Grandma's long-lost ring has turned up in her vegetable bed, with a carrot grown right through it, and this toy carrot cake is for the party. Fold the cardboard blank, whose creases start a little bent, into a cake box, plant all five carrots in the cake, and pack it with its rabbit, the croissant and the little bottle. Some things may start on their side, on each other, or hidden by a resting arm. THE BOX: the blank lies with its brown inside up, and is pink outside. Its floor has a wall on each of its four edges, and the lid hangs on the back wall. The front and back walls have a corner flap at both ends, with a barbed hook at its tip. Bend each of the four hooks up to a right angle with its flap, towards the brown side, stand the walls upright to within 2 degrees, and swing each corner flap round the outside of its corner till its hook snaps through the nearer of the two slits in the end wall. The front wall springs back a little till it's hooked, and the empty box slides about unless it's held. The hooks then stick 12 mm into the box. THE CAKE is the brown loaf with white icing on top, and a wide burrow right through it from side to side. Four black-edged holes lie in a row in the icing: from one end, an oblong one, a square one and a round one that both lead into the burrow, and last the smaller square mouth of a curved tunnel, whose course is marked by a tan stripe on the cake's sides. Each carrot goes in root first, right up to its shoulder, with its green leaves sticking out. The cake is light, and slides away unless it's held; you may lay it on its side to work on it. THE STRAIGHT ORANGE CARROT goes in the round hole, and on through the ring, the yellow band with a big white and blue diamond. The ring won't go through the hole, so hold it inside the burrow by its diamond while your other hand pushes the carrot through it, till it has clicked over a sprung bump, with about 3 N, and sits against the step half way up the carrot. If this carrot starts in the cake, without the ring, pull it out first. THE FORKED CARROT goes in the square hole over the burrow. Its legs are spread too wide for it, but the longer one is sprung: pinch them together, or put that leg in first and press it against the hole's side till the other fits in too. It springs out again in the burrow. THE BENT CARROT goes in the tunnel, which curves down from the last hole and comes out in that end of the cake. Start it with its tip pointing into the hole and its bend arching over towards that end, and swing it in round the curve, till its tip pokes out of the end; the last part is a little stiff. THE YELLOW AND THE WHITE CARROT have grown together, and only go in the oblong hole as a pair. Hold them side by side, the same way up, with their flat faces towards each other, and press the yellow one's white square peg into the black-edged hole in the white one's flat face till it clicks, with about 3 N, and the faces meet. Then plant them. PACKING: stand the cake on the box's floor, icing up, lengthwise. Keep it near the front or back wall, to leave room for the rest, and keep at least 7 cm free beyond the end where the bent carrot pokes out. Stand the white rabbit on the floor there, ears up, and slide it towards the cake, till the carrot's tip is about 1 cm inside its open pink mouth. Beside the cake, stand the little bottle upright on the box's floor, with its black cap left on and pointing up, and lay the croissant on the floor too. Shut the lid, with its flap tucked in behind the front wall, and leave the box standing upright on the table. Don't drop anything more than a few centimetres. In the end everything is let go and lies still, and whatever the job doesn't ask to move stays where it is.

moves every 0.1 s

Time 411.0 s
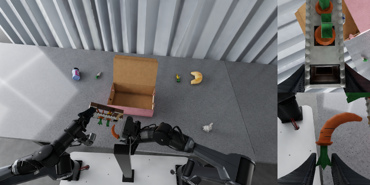C556 R488672303430570511520505598021 L454653328547516587459591505046

L494494504502496501490
L493493504502496501490
L492493505503496501490
L492493505503496502490
